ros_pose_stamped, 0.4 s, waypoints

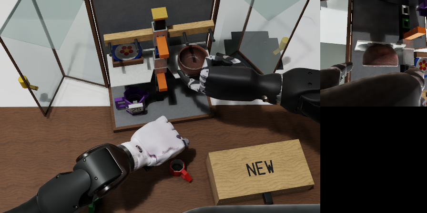R 539 -29 205, 79 36 -50, -42 91 -1, 79, tips -25 74 167, -26 170 168, -36 102 114, -47 103 106, -63 105 95. L 397 42 64, 7 -8 -99, 48 -87 10, 59, tips 14 94 156, 12 173 153, 27 113 100, 43 111 100, 65 111 101. Camera 97 54 858, 46 0 -89, 1 -100 0
right_pose: {position: {x: 0.5389, y: -0.0290, z: 0.2049}, orientation: {x: -0.189, y: 0.846, z: 0.104, w: 0.488}}
right_gripper: {position: 0.0792}
right_thumb: {thumb_x: -0.0255, thumb_y: 0.0742, thumb_z: 0.1666}
right_index: {index_x: -0.0263, index_y: 0.1703, index_z: 0.1680}
right_middle: {middle_x: -0.0356, middle_y: 0.1021, middle_z: 0.1142}
right_ring: {ring_x: -0.0466, ring_y: 0.1032, ring_z: 0.1065}
right_little: {little_x: -0.0628, little_y: 0.1048, little_z: 0.0948}
left_pose: {position: {x: 0.3967, y: 0.0422, z: 0.0640}, orientation: {x: 0.968, y: 0.247, z: 0.026, w: 0.046}}
left_gripper: {position: 0.0593}
left_thumb: {thumb_x: 0.0143, thumb_y: 0.0945, thumb_z: 0.1557}
left_index: {index_x: 0.0123, index_y: 0.1727, index_z: 0.1531}
left_middle: {middle_x: 0.0266, middle_y: 0.1132, middle_z: 0.1004}
left_ring: {ring_x: 0.0430, ring_y: 0.1109, ring_z: 0.0998}
left_little: {little_x: 0.0655, little_y: 0.1107, little_z: 0.1014}

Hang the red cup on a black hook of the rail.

right_gripper: {position: 0.0854}
right_thumb: {thumb_x: -0.0255, thumb_y: 0.0750, thumb_z: 0.1665}
right_index: {index_x: -0.0264, index_y: 0.1700, index_z: 0.1681}
left_pose: {position: {x: 0.3905, y: 0.0308, z: 0.0500}, orientation: {x: 0.943, y: 0.283, z: -0.153, w: 0.080}}
left_gripper: {position: 0.0560}
left_thumb: {thumb_x: 0.0142, thumb_y: 0.0937, thumb_z: 0.1558}
left_middle: {middle_x: 0.0266, middle_y: 0.1132, middle_z: 0.1003}
